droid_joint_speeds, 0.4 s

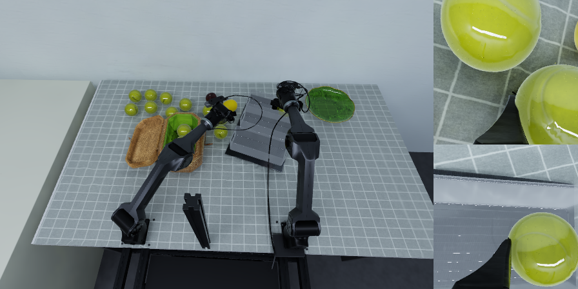R joints 2 141 -125 -22 58 25, 578 -338 66, 38 -31 -87, -30 -93 20, 78. L joints -35 155 -147 17 62 -58, 531 -16 21, 47 -3 -88, 25 -95 17, 60. Camera -166 -21 934, 52 2 -86, 3 -100 -1

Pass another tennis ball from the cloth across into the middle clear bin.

[0.01, -0.02, -0.10, 0.03, 0.11, -0.05, 0.21, 0.00, -0.64, 0.68, -0.02, -0.14, 0.09, 0.70]
